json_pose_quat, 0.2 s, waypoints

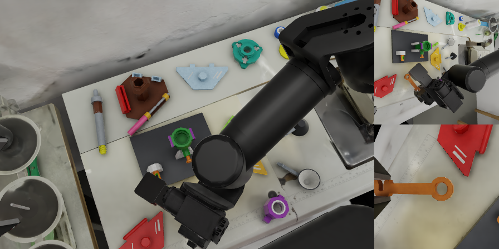R 161 -8 55, -16 -12 -98, 56 -83 1, 23. L 318 225 336, -6 -71 -70, -100 8 0, 107. Camera 148 47 799, 32 -14 -94, -39 -92 0
{"right": {"position": [0.161, -0.008, 0.055], "rotation": [0.032, 0.951, 0.294, -0.094], "gripper": 0.023}, "left": {"position": [0.318, 0.225, 0.336], "rotation": [0.284, 0.625, -0.679, 0.260], "gripper": 0.107}}

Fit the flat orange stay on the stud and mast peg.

{"right": {"position": [0.195, -0.010, 0.076], "rotation": [0.063, 0.912, 0.404, -0.037], "gripper": 0.000}, "left": {"rotation": [0.283, 0.625, -0.679, 0.261]}}
